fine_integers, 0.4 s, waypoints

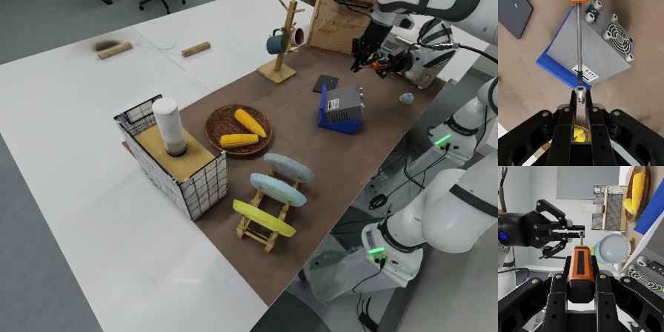R 434 -55 239, 33 94 12, 5 10 -99, 25. L 482 80 260, 3 9 -100, -94 34 0, 13. Camera 254 958 743, 34 -44 -83, -72 -69 8
43441,-5527,23914,-14417,2378,-2935,2488,48167,7956,25992,-17595,25083,823,1337

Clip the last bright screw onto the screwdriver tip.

43445,-5549,23967,-14405,2458,-2953,27,48144,7662,25858,-17646,24946,902,10
